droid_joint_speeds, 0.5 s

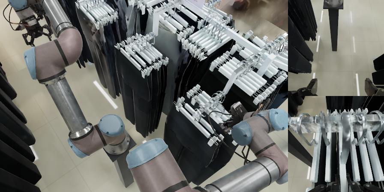R joints 78 -100 118 -101 -62 -283, 416 -75 1183, 0 47 -88, 100 1 0, 13. L joints 173 -55 48 -59 -93 -6, -41 875 1231, 0 -42 -91, -100 -1 0, 87. Camera -163 -208 2127, 34 43 -84, 79 -62 0

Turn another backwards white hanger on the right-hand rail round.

[0.05, 0.01, 0.01, -0.04, 0.00, 0.06, 1.00, 0.00, 0.00, 0.00, 0.00, 0.00, 0.00, 0.00]
